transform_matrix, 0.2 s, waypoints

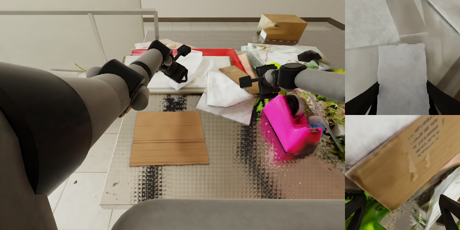R 667 -326 37, 59 -19 -79, 81 6 59, 88. L 726 22 41, 45 -47 -76, -73 -68 0, 49. Base. Camera 65 60 482, 69 0 -72, 1 -100 0
right matrix: 0.062 0.808 0.586 0.667 0.979 0.064 -0.192 -0.326 -0.192 0.586 -0.787 0.037; gripper: 0.088
left matrix: 0.516 -0.732 0.446 0.726 -0.557 -0.682 -0.475 0.022 0.651 -0.004 -0.759 0.041; gripper: 0.049
base: 0.000 0.000 0.000

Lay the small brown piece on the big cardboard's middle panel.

right matrix: 0.069 0.796 0.602 0.669 0.979 0.062 -0.194 -0.324 -0.192 0.602 -0.775 0.039; gripper: 0.090
left matrix: 0.516 -0.732 0.445 0.726 -0.558 -0.681 -0.474 0.022 0.650 -0.004 -0.760 0.041; gripper: 0.044
